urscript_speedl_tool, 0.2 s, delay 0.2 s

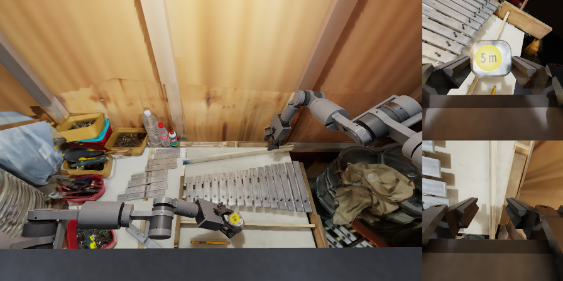R 304 870 619, -10 99 7, -15 -9 98, 49. L 95 835 215, 68 73 4, 32 -25 -91, 62. Base. Camera 970, 0 80 59, 100 0 0

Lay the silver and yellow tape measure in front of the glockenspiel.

speedl(in_tool([0.000, 0.000, 0.000, 0.00, 0.00, 0.00]), a=5) # right
rq_move(86) # right
speedl(in_tool([0.012, 0.120, 0.118, -0.07, -0.11, 0.55]), a=5) # left
rq_move(182) # left
set_base([0.000, 0.000, 0.00])
